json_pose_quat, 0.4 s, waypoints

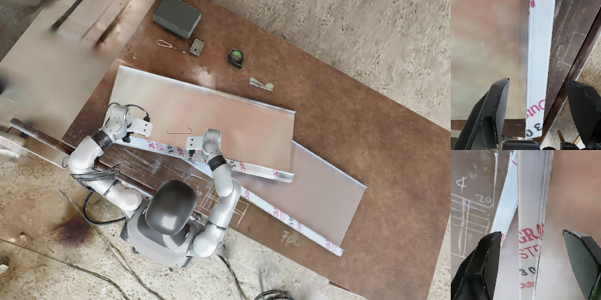R 306 -7 146, -8 -11 -99, 94 32 -12, 51. L 213 284 163, -9 -13 -99, -94 -31 12, 50. Camera 3 -3 1363, 28 -4 -96, 48 -86 17
{"right": {"position": [0.306, -0.007, 0.146], "rotation": [0.002, -0.580, -0.812, 0.070], "gripper": 0.051}, "left": {"position": [0.213, 0.284, 0.163], "rotation": [0.076, 0.808, -0.584, 0.002], "gripper": 0.050}}

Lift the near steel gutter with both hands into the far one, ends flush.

{"right": {"position": [0.295, -0.005, 0.078], "rotation": [0.005, -0.581, -0.811, 0.071], "gripper": 0.050}, "left": {"position": [0.203, 0.283, 0.089], "rotation": [0.078, 0.808, -0.584, 0.002]}}
